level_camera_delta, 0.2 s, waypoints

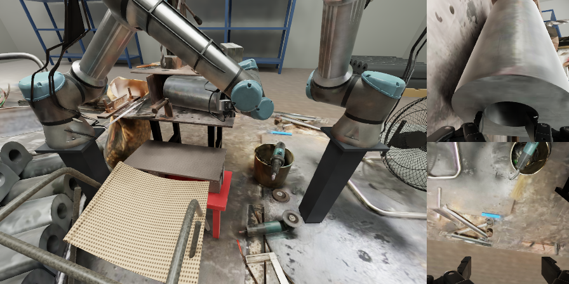R 600 -67 934, 0 87 50, -100 0 1, 88. L 53 293 800, -36 22 91, -2 -97 23, 56. Camera 368, 0 56 83, 100 0 0

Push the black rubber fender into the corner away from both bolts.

L487495508500500501501
